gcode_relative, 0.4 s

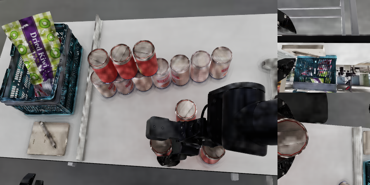R 287 -145 94, 3 53 -85, 100 -5 0, 64. L 183 289 32, 95 -4 -31, 31 -2 95, 54. Camera 145 -206 866, 38 16 -91, 3 -99 -16

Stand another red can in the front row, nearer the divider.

T1 G91 G1 X-1.1 Y-0.1 Z-11.8 A-0.1 B0.1 C0.0 S48.2
T2 G91 G1 X0.0 Y0.0 Z0.0 A0.0 B0.0 C0.0 S54.8
